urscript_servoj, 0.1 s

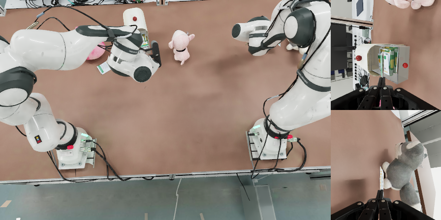R joints 10 25 -3 -128 -80 122 74, 544 -652 102, 22 -84 -50, -14 -54 83, 1. L joints -65 0 7 -137 77 130 -35, 417 146 248, 79 12 -59, -58 -11 -80, 1. Camera -276 21 1161, 35 0 -94, -4 -100 -2
servoj([0.1699, 0.4352, -0.0521, -2.2387, -1.3927, 2.1210, 1.2988]) # right
rq_move(253) # right
servoj([-1.1430, -0.0038, 0.1199, -2.3961, 1.3475, 2.2635, -0.6193]) # left
rq_move(251) # left

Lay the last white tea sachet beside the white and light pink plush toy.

servoj([0.1538, 0.4790, -0.0543, -2.2015, -1.3847, 2.1433, 1.2937]) # right
rq_move(254) # right
servoj([-1.1521, -0.0625, 0.1126, -2.4343, 1.2858, 2.2471, -0.5560]) # left
rq_move(255) # left
